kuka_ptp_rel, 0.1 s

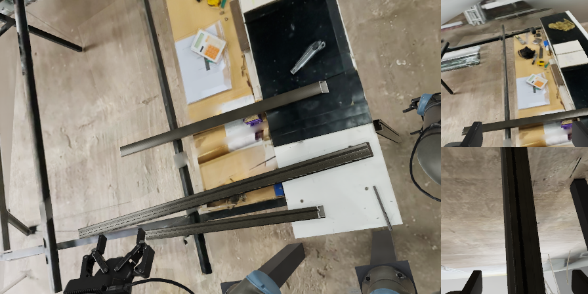R joints -119 -165 -74 -71 137 45, 525 -469 -256, -6 84 -54, -100 -2 7, 88. L joints -59 -47 -96 -75 71 30, 357 209 654, 82 10 -56, -4 -97 -22, 88. Camera 370 -321 1269, 16 38 -91, -21 -89 -41

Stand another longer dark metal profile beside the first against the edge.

R: PTP_REL {A1 0.97, A2 3.48, A3 -2.16, A4 0.59, A5 -2.10, A6 2.98}
